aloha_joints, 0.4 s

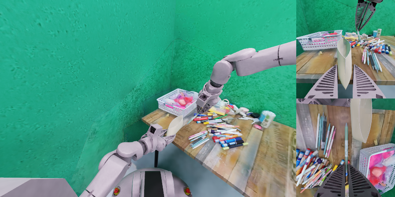R joints 35 -55 -138 -99 0 -2 50, 365 -296 145, 35 -2 -94, 71 65 25, 6. L joints 94 12 25 -112 0 27 -20, 273 -106 49, 66 -67 -35, -71 -70 0, 45. Base. Camera -239 26 589, 87 0 -50, 0 -100 0
[1.636, 0.212, 0.429, -1.948, -0.003, 0.472, -0.350, 0.38, 0.615, -0.952, -2.401, -1.734, -0.008, -0.039, 0.879, 0.05, 0.000, 0.000, 0.000]

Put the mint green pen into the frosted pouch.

[1.636, 0.212, 0.429, -1.948, -0.003, 0.472, -0.350, 0.35, 0.756, -1.165, -2.520, -2.135, -0.341, -0.235, 0.699, 0.00, 0.000, 0.000, 0.000]
